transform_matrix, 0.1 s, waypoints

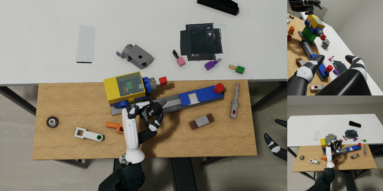R 335 -299 229, 56 83 -5, 67 -42 61, 39, tips 9 67 189, 25 124 187, 7 87 132, -14 98 127, -34 112 121. L 375 8 263, 44 -69 57, 66 68 31, 30, tips 11 100 183, 1 137 195, 15 94 146, 37 102 140, 57 114 131. Camera 180 39 1017, 29 0 -96, 1 -100 0
right matrix: -0.485 0.670 0.562 0.335 0.374 -0.422 0.826 -0.299 0.791 0.611 -0.046 0.229; gripper: 0.039; thumb: 0.009 0.067 0.189; index: 0.025 0.124 0.187; middle: 0.007 0.087 0.132; ring: -0.014 0.098 0.127; little: -0.034 0.112 0.121
left matrix: 0.607 0.662 0.440 0.375 -0.242 0.681 -0.691 0.008 -0.757 0.312 0.574 0.263; gripper: 0.030; thumb: 0.011 0.100 0.183; index: 0.001 0.137 0.195; middle: 0.015 0.094 0.146; ring: 0.037 0.102 0.140; little: 0.057 0.114 0.131

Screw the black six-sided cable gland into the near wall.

right matrix: -0.479 0.674 0.563 0.335 0.374 -0.423 0.825 -0.299 0.794 0.606 -0.049 0.229; gripper: 0.046; thumb: 0.009 0.068 0.189; index: 0.024 0.124 0.187
left matrix: 0.699 0.538 0.472 0.365 -0.026 0.678 -0.734 0.020 -0.715 0.500 0.488 0.256; gripper: 0.000
